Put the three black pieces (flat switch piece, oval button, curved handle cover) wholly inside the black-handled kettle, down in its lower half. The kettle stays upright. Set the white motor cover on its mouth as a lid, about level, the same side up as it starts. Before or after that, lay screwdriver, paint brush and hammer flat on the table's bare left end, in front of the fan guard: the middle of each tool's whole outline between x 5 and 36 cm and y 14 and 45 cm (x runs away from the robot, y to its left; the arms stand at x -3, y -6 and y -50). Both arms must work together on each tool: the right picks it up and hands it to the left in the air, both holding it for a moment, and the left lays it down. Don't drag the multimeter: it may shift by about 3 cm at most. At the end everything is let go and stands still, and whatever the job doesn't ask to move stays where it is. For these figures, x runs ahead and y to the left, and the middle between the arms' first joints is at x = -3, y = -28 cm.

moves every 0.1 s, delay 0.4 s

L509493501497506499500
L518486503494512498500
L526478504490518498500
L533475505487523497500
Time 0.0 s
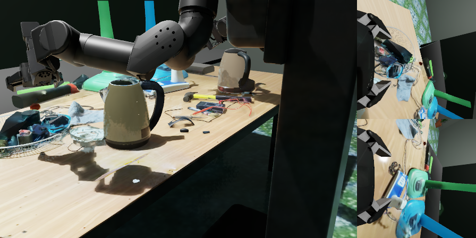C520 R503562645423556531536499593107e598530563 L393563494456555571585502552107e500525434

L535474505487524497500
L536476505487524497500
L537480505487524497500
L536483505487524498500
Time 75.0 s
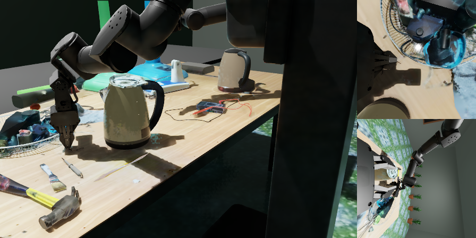C520 R472523556457509410410500543049e578499616 L415609490494599513594501534000e481520445

L500499503
hold
hold
hold
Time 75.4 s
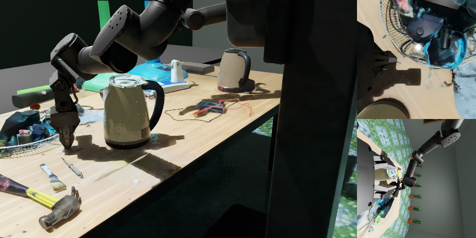C520 R472523556457509410410500543049e578499616 L415609490494599513594501534000e481520445

hold
L500500500500500500516
L500500500500500500516
L500500500500500500512
hold
L500492500
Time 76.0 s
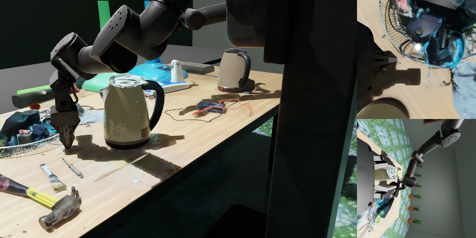C520 R472523556457509410410500543049e578499616 L415609491494599514594501534003e481520446

L500484499
L499474495
L499469492
L498463490
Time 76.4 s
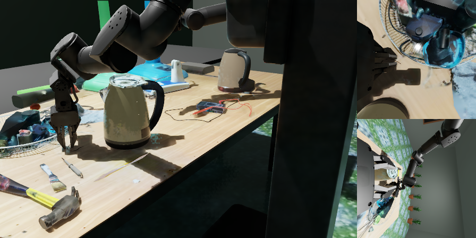C520 R472523556457509410410500543049e578499616 L415608491494599514594500534015e481520444

L499460489
L499465490
L499471493
L500480495
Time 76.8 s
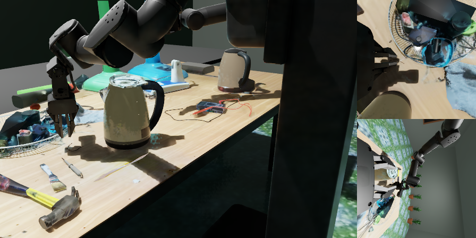C520 R472523556457509410410500543049e578499616 L414595489495599514594500534015e479517439

L499486495
L500493497
L501498498
hold
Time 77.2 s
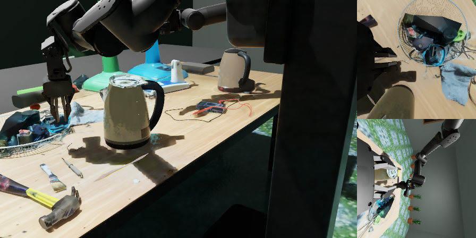C520 R472523556457509410410500543049e578499616 L414583486494599514594501534015e477513433

hold
hold
hold
hold
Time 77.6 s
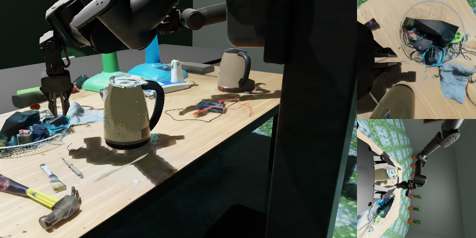C520 R472523556457509410410500543049e578499616 L414581486494599514594501534015e476511432

hold
hold
hold
hold
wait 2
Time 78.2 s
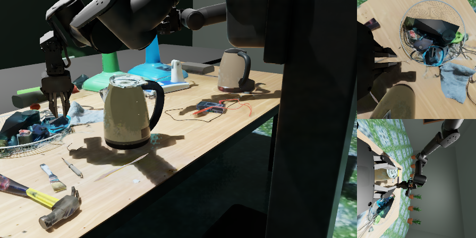C520 R472523556457509410410500543049e578499616 L414581486494599514594501534015e477511432

hold
hold
hold
hold
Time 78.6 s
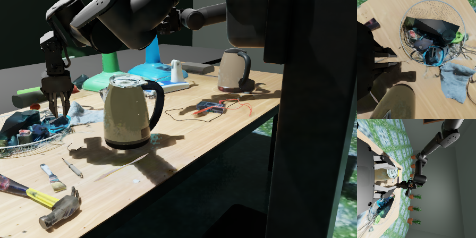C520 R472523556457509410410500543049e578499616 L414581486494599514594501534015e477511432

hold
hold
hold
hold
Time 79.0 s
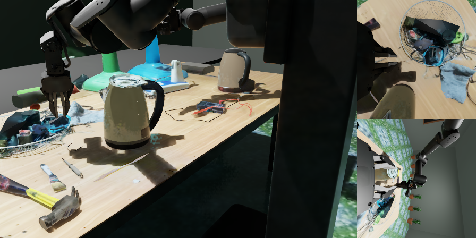C520 R472523556457509410410500543049e578499616 L414581486494599514594501534015e477511432

done
